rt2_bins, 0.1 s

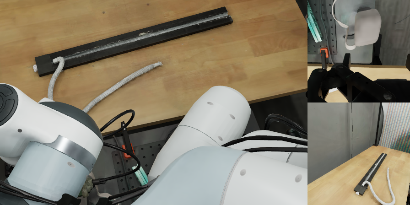R 35 294 267, 0 0 -100, -5 100 0, 88. Camera -219 135 1057, 43 -9 -90, -20 -98 0

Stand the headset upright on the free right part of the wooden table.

0 125 129 128 128 128 128 0
